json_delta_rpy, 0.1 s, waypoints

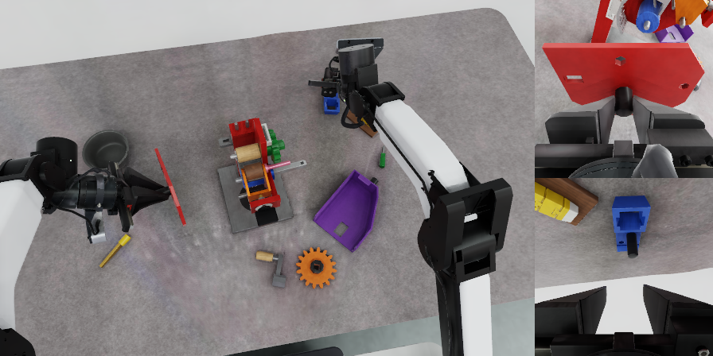R 645 -254 98, 74 -14 -66, 22 97 5, 38. L 421 162 123, 5 -82 -57, -89 -29 35, 18. Camera 162 1 748, 38 -6 -92, -16 -99 0

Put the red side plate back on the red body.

{"right": {"position": {"x": -0.3, "y": -0.5, "z": -0.5}, "rotation": {"roll": 0.5, "pitch": 0.2, "yaw": 0.1}, "grip": 0.41}, "left": {"position": {"x": 7.8, "y": -37.4, "z": 8.4}, "rotation": {"roll": -0.9, "pitch": -10.4, "yaw": -5.2}, "grip": 0.00}}
